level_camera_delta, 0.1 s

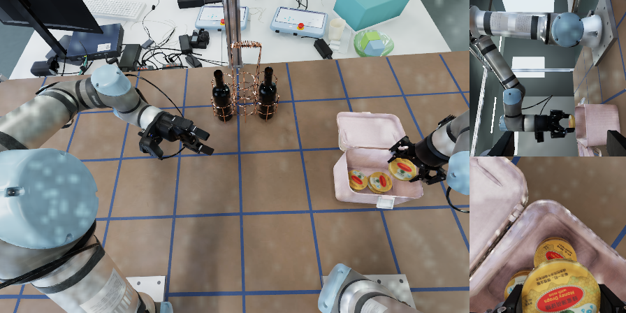R 468 639 232, 0 100 0, 57 -1 -82, 72. L -94 535 275, 89 0 -45, 0 100 0, 88. Camera 789, -5 91 41, 100 5 0

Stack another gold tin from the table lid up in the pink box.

R500524499500500500460 L500500500500500500499
